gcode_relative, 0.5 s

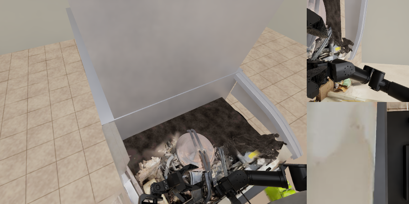R 186 -87 532, -1 -1 -100, 0 100 -1, 47. L 299 72 923, -14 -98 -17, -99 14 0, 59. Camera 243 372 1758, 56 -27 -78, -44 -90 0

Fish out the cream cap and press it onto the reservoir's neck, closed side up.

T1 G91 G1 X0.1 Y1.1 Z-3.2 A0.0 B0.0 C0.0 S47.3
T2 G91 G1 X0.0 Y0.0 Z0.0 A0.0 B0.0 C0.0 S60.2
